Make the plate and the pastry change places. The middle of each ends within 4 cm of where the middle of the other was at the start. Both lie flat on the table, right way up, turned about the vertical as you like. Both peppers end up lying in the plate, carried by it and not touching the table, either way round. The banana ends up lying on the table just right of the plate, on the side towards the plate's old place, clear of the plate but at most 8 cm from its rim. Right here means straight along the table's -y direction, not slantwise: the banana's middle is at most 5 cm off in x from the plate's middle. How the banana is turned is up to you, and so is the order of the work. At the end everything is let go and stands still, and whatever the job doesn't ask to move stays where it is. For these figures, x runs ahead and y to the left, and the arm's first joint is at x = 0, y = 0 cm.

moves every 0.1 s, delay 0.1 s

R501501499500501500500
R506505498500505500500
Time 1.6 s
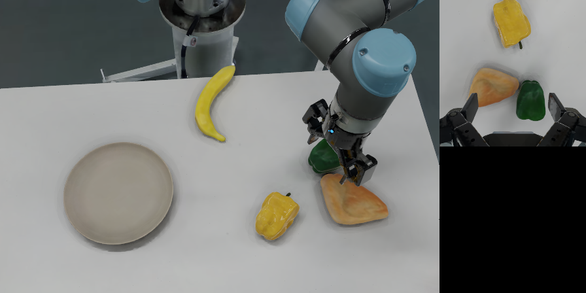C562 R548705351497600500554502416089

R512511495500510500500
R519517493499514499500
R523522491499518499500
R527526491499521499500
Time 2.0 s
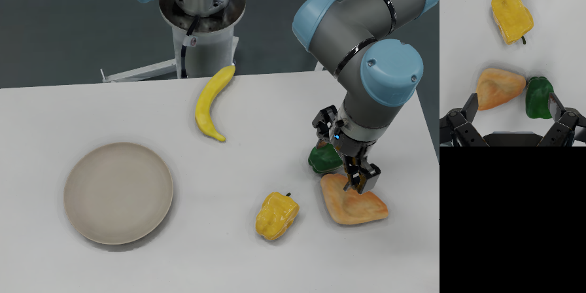C562 R552709349498600500543501410089

R529530491500524499500
R531531491499525499500
R531532492500525499500
R531532493500524499500
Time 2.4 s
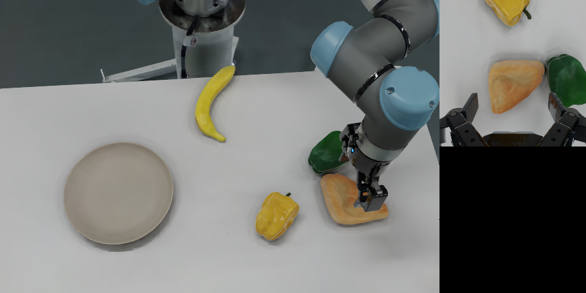C562 R564722346499600500510500401089

R529530494500523499500
R526528496499521499500
R521523497500518500500
R516518498500513500500
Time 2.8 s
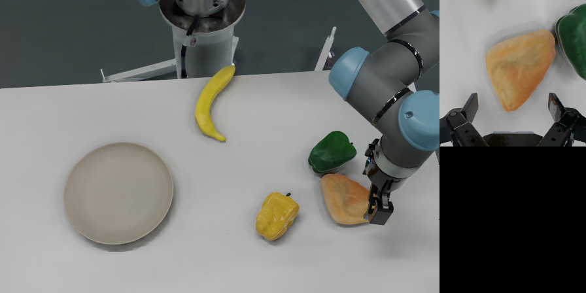C562 R572731345500600500485500401089

R510512498500508500500
R505505499500504499500
R502502500
hold
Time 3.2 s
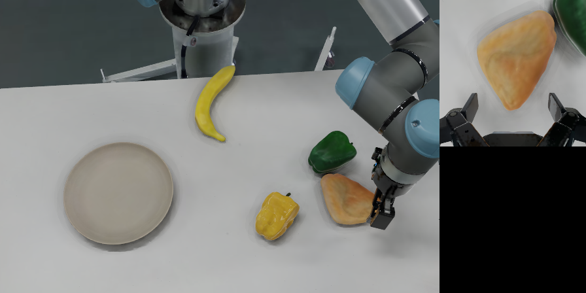C562 R576735344500600500476500403089

hold
hold
R500509500
R500525500
R499531500
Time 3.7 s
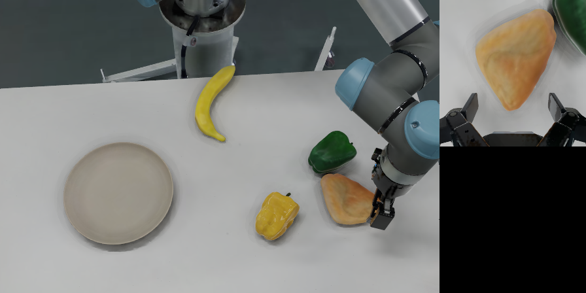C562 R576736344500600500475500403089

R499521500
R499506500
hold
hold
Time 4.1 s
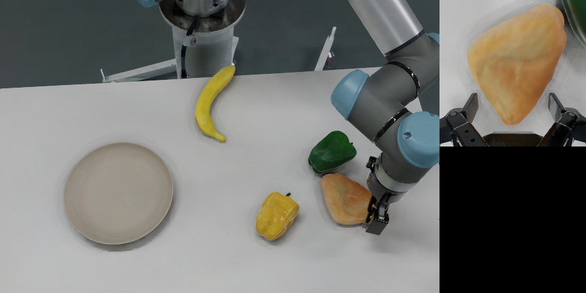C562 R576743344500600500475501403089

hold
R500500500500500500460
R500500500500500500460
R500499500500500500460
R500499500500500500460
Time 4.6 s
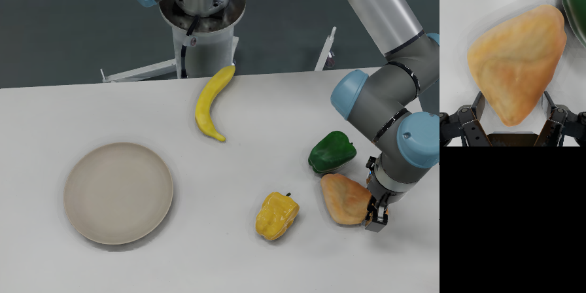C562 R576743344500600500475501403068

R500499500500500500460
R500499500500500500460
R500491500500500500460
R500482500
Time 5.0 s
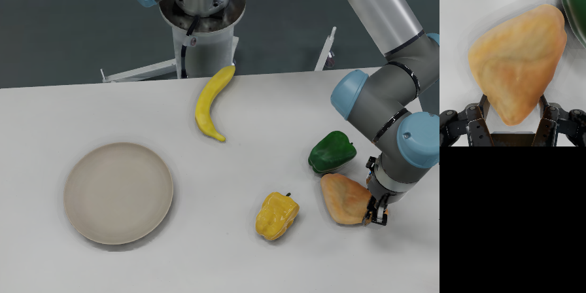C562 R576743344500600501475501403062

R499467503499496500490
R497458506499492500490
R489454520499485500490
R482457531500481500490
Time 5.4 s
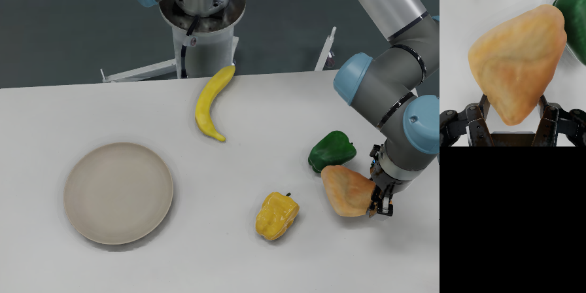C562 R574732346500600500482500402062

R476460542500478500490
R476462542500478500490
R476463544500478500490
R475463543500478500490
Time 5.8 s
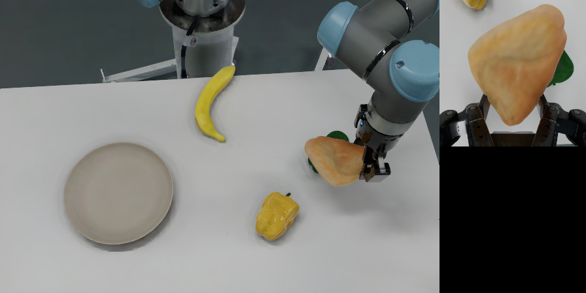C562 R566717360500600500508500400062

R477466539500478500490
R480470535500478500490
R489483521500486500490
R496493509500494500490
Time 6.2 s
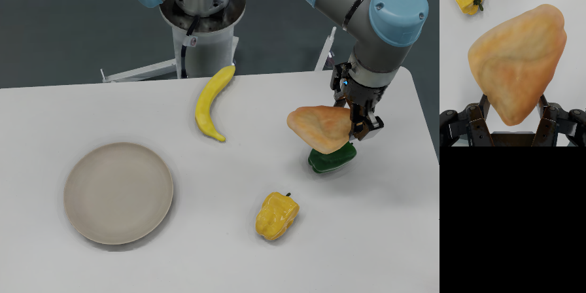C562 R558705373500600500535500406062

hold
hold
R499505504
R495518514500497500490
R488536528500495500490
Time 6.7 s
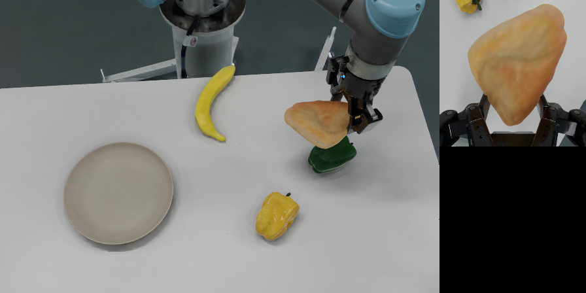C562 R557706375500600501537501407062

R480550541499493500490
R473558550499493500490
R468558554499492500490
R467553552500492500490
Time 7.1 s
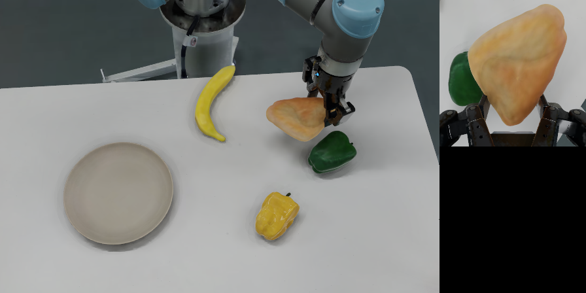C562 R549724390500600500545500411062

R470543544500493500490
R480527529500496500490
R491512513
R499502503
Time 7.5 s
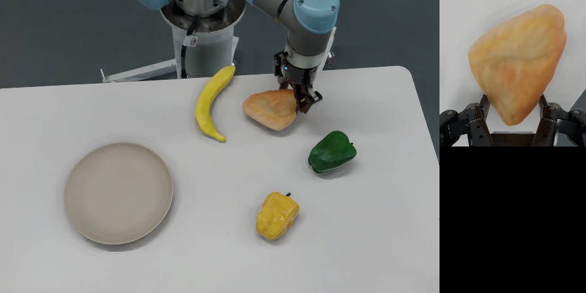C562 R539738405500600500551501414061

hold
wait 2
R500504500
R500511500
R500515500
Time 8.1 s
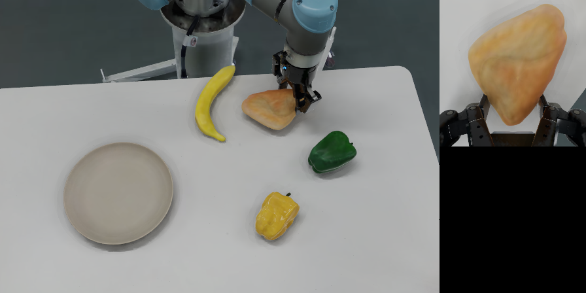C562 R539739405500600500551500414061

R500511500
R500504500
hold
hold
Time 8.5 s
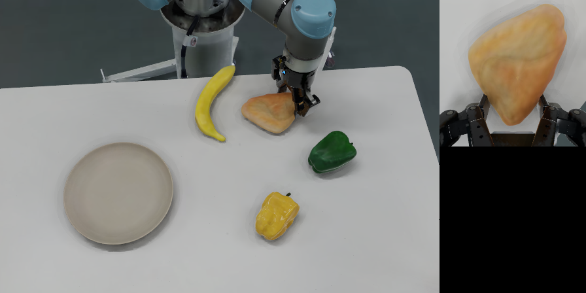C562 R539742405500600500551500414061

hold
R500500500500500500529
R500500500500500500529
R500491500500500500529
R500483500500500500522
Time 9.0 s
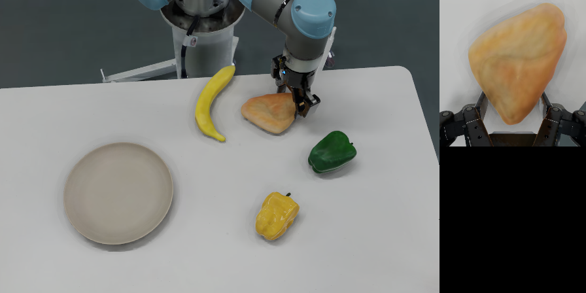C562 R539742405500600500551500414073

R504467494500499499510
R507460489
R511457481
R513460478500499500500
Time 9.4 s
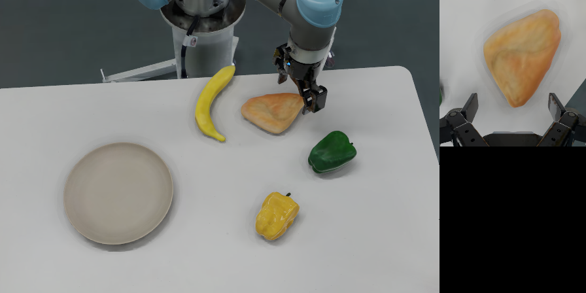C562 R540731403500600500552500415089

R509476484
R504490493
hold
hold
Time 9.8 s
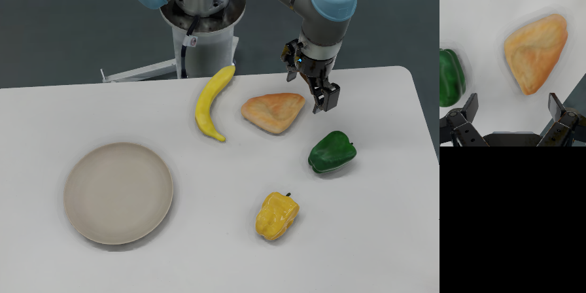C562 R543723398500600501553500415089

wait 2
R505499492
R517499474
R531501451
R538505437500499500500
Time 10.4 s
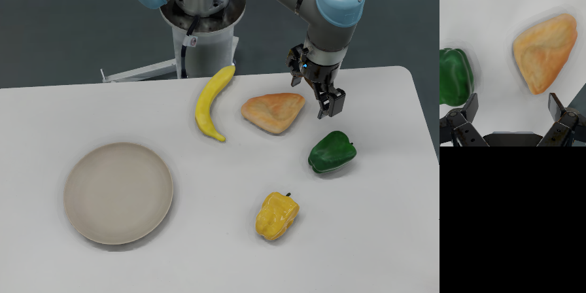C562 R547723392500600500553500415089

R535509439
R524509457
R511505480
R502502495
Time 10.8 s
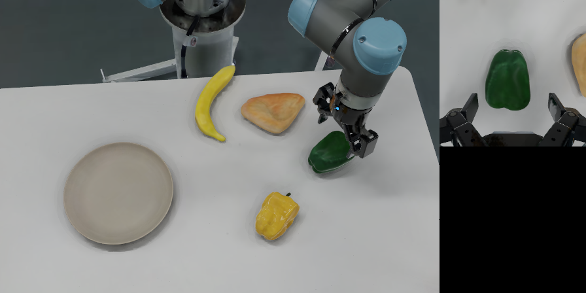C562 R559725373500600500554500416089

hold
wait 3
R500512500
R500534499
R500543500
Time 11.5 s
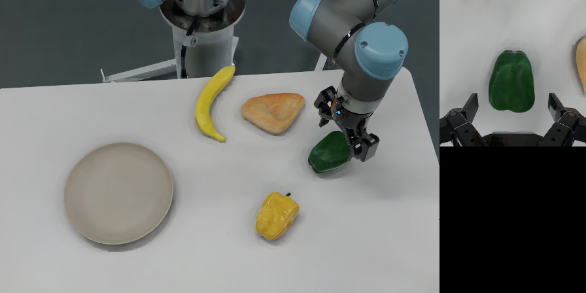C562 R559728372500600500554500416089

R499529501
R500509501
hold
hold
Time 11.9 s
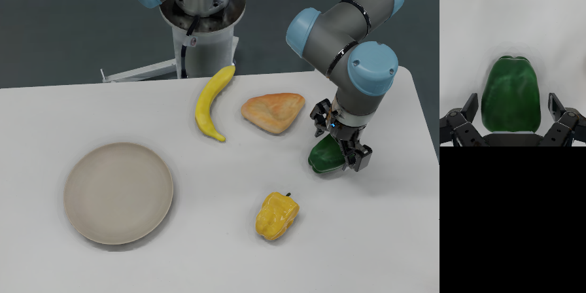C562 R559737372500600500554500416089

hold
R500500500500499500460
R500500500500499500460
R500499500500499500460
R500499500500500500460
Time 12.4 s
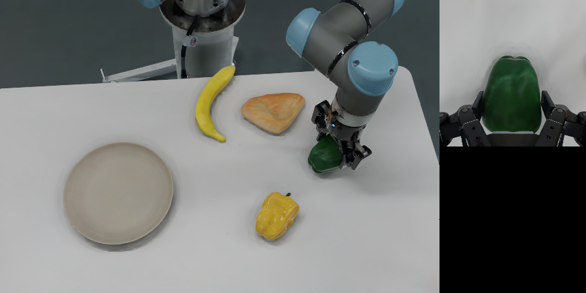C562 R559737372500600500554500416070

R499499501500500500460
R500499501500500500460
R499490501500500500460
R499481500
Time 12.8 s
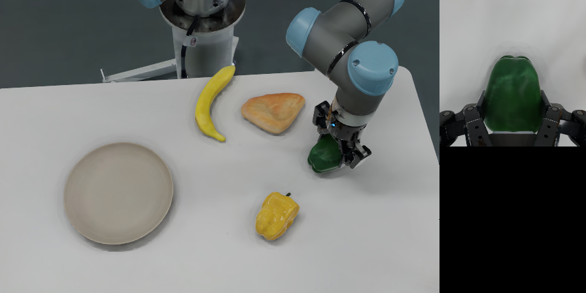C562 R559737372500600500554500416066

R487470496
R475466492
R459461488
R453460486500499500490
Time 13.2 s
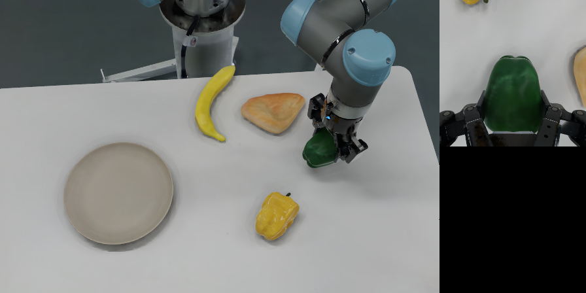C562 R551725370500600500554500416066

R453463487
R458467488500498500490
R476480493
R489491497
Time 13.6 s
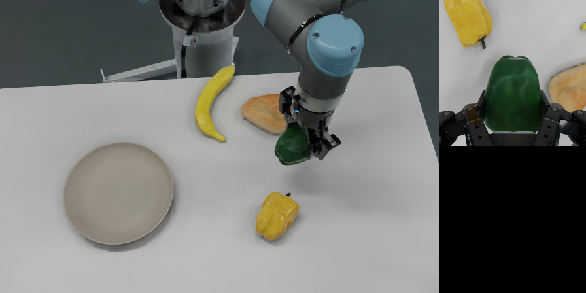C562 R537715366500600501555501417066

hold
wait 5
R491501494
R466505479
R429510460
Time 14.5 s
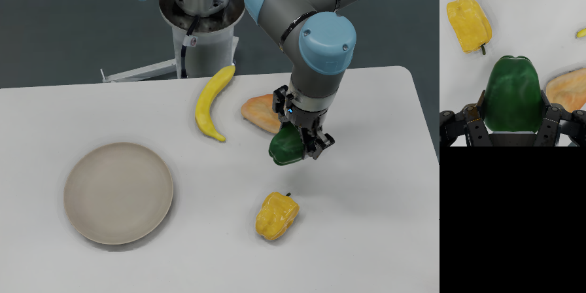C562 R534714365500600500556500417066

R393516449
R368520450
R355522460500499500490
R359522473
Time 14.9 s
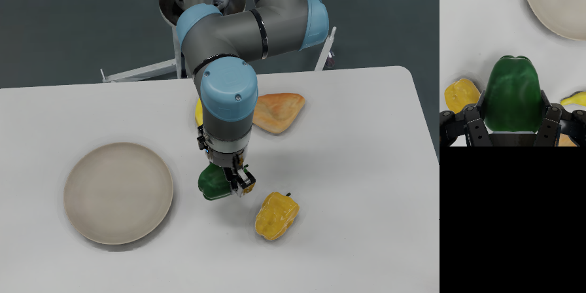C562 R495719348500600500556500417066

R381519487
R421513495
R464506499
R491502499
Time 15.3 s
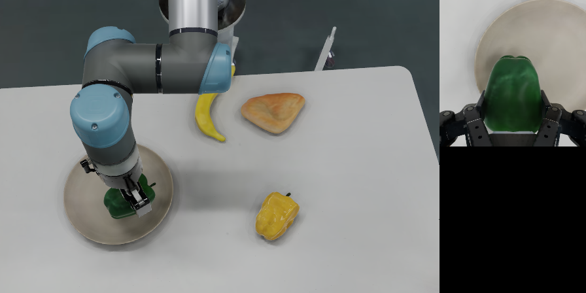C562 R456725342500600500556500417066

hold
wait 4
R500511500
R500530500
R500538501
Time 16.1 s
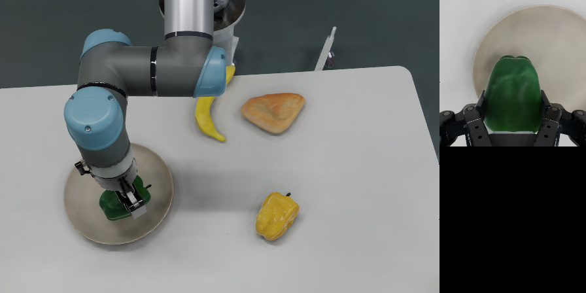C562 R455727342500600500556500417066

R500525501
R500508501
hold
hold
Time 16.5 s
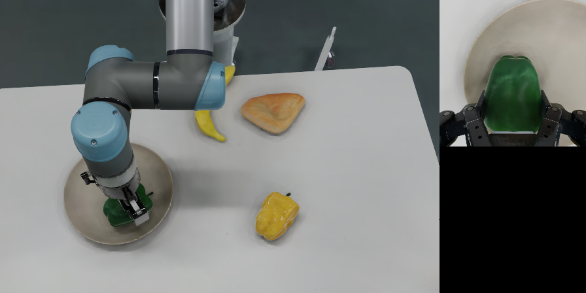C562 R455735342500600500556500417066

hold
R500500500500500500514
R500500500500500500514
R500493500500500500514
R500486500500500500510
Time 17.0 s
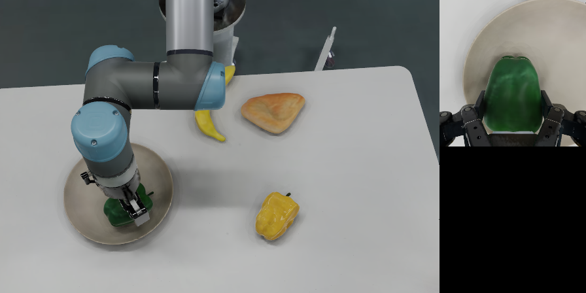C562 R455735342500600500556500417075

R500472500
R500464499
R500473499
R500488499
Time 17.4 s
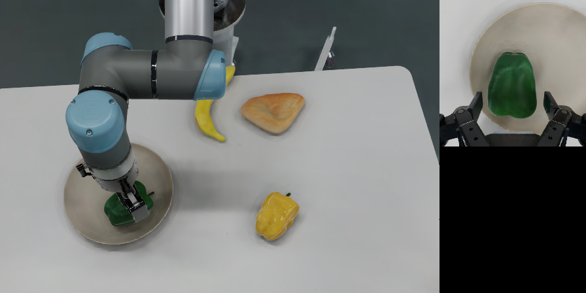C562 R455727342500600501556500417080

hold
hold
R500493501497500498460
R499488501495500497460
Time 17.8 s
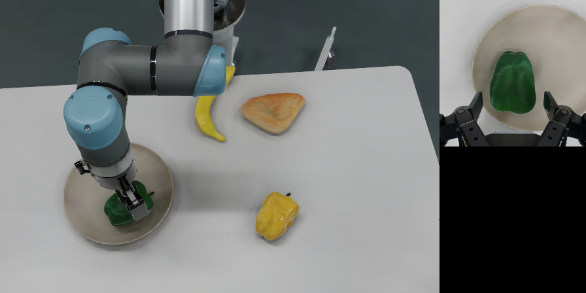C562 R455725342500600500556500417079

R494483508489500493460
R489482514486500491472
R486481520483500488486
R487481519483500488500
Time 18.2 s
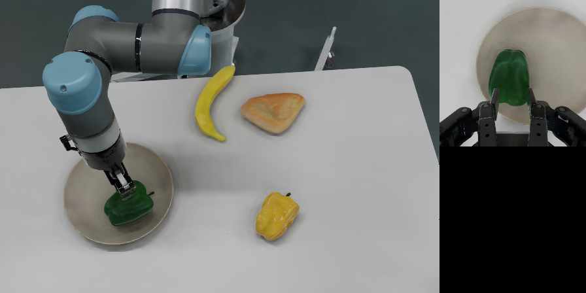C562 R453719345510599486556483419038

R492488512489500493500
R496495505495500497500
hold
hold
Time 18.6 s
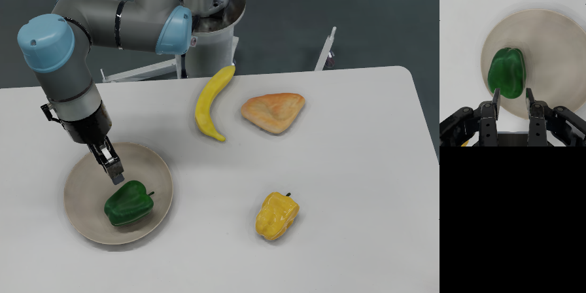C562 R450715349518595474554468422036

R495506504499500499500
R481518517496500496500
R465532536491500492500
R456539553487500489500
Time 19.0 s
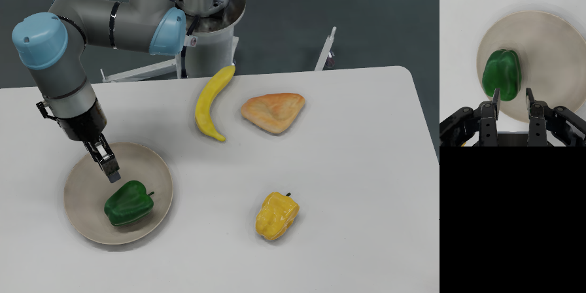C562 R444721355522593470552462423036

R459536561485500489500
R468527558485500492500
R480517542489500495500
R491507520495500498500
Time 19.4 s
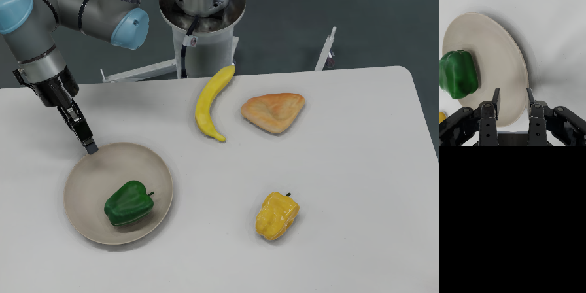C562 R432731373532584455547445431036

R498502504
hold
hold
hold
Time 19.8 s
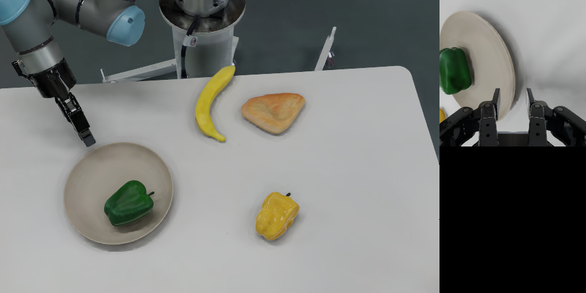C562 R431732376533582453546443432036

R503508494
R509522483
R512528480
R508518487
R502506496
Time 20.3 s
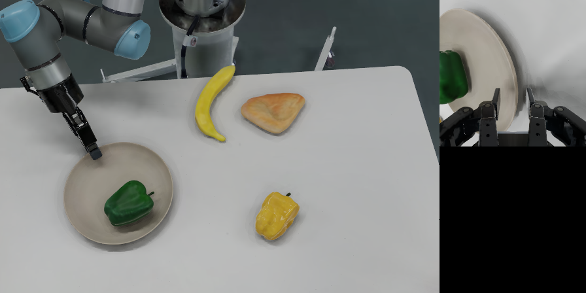C562 R434739371533582453546443432036

hold
hold
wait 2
R500500500500500500465
R500500500500500500465
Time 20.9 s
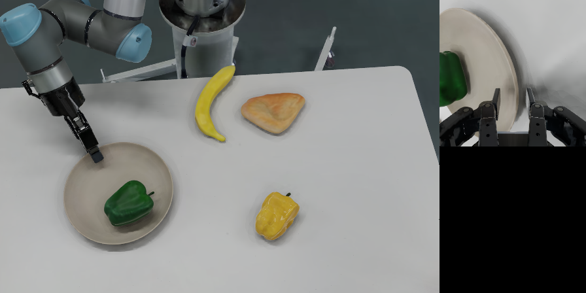C562 R434739371533582453546443432036

R500499500500500500466
R500499500500500500480
R500499500500500500495
R500499500500500500495
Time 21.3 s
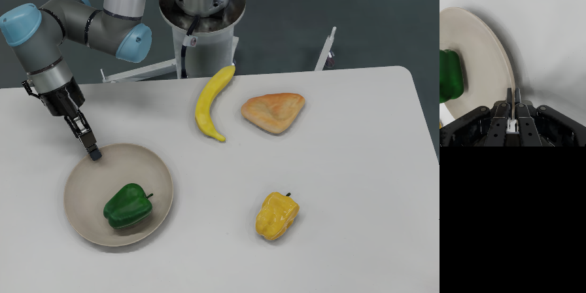C562 R434739371533582453546443432005

R500492500500500500495
R500484500
R502471499
R504463500
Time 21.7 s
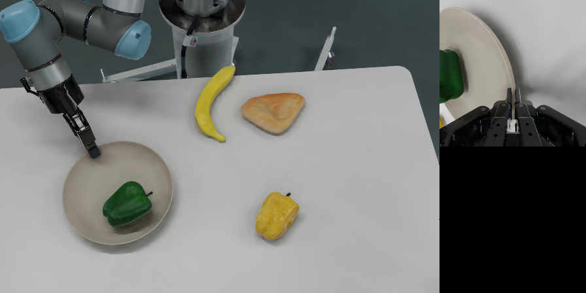C562 R434736371533582453546443432005

R518459499
R530460499
R542464498
R544466499
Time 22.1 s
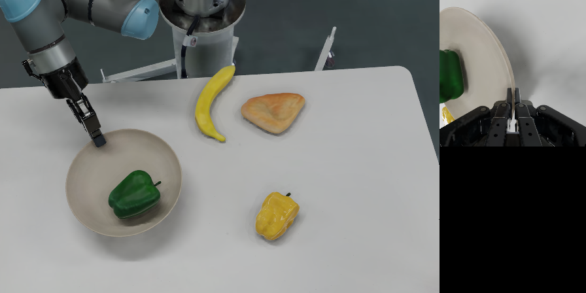C562 R441721370533582453546443432005

R545468499
R545468499
R545469499
R545469499
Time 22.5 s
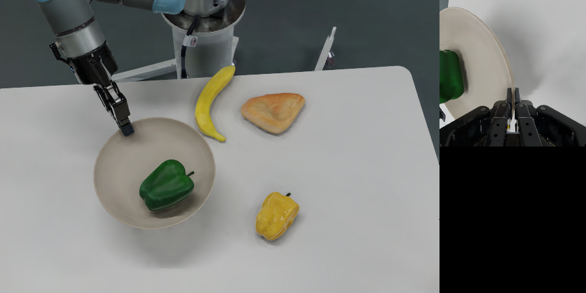C562 R458709370533582453546443432005

R545468499
R544468499
R545467498
R544468498
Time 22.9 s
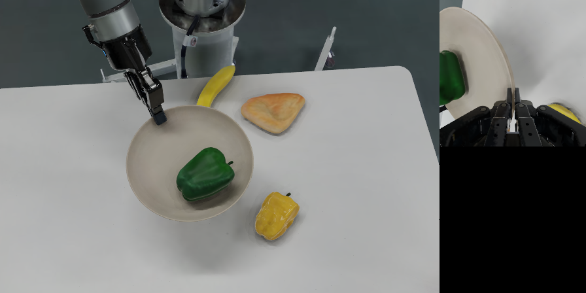C562 R474698369533582453546443432005

R545467498
R545467498
R541470498
R536474498
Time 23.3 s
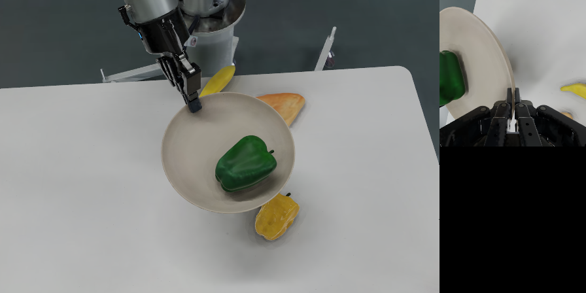C562 R490686369533582453546443432005

R520485499
R509493500
hold
hold
